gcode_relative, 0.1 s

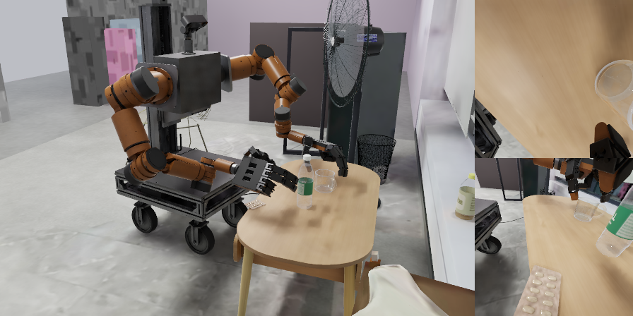R 697 -241 146, 21 87 -44, -78 42 46, 100, tips -93 -62 158, -139 -166 151, -116 -188 147, -37 -90 43, -19 -109 35. L 755 47 85, -1 -50 -86, 88 41 -25, 120, tips -93 56 162, -155 184 142, -132 207 138, -36 90 43, -18 109 35. Base. Camera 1421 -1663 805, -52 78 -34, 84 55 0

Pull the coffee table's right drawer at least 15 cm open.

T1 G91 G1 X-22.7 Y-8.5 Z7.7 A10.4 B2.9 C0.5 S99.4
T2 G91 G1 X-0.8 Y0.0 Z7.3 A0.0 B0.0 C0.0 S119.7
